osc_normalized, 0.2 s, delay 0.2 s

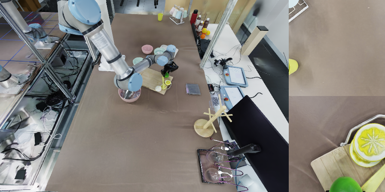R 583 -191 44, 0 0 -100, -79 -61 0, 51. L 469 805 271, 11 4 -99, -20 -98 -6, 88. Camera 408 -1129 1009, -2 57 -82, 100 5 1

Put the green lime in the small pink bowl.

[-0.062, 0.124, 0.219, 0.000, 0.000, 0.000, 0.75, 0.000, 0.000, 0.000, 0.000, 0.000, 0.000, -1.00]
